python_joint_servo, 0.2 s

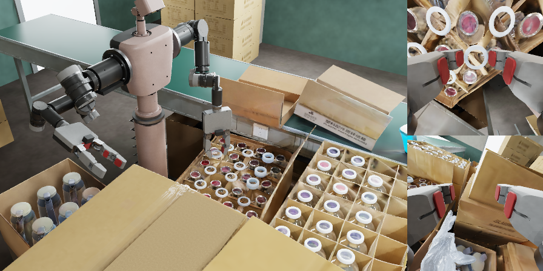R joints -139 117 -1 126 -62 85 -102, 260 -496 342, 94 0 -35, 11 -95 29, 105. L joints -109 -114 152 -85 -5 113 -30, 332 135 49, 3 -1 -100, -61 -79 -1, 55. Camera 1226 -1293 1319, -47 68 -56, 83 56 0
right.servo_j([-2.432, 2.043, -0.012, 2.201, -1.079, 1.484, -1.781])
right.gripper.move(0.105)
left.servo_j([-1.904, -1.983, 2.650, -1.480, -0.095, 1.965, -0.531])
left.gripper.move(0.055)

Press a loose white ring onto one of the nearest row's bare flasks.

right.gripper.move(0.106)
left.servo_j([-1.882, -2.060, 2.738, -1.433, -0.087, 1.960, -0.564])
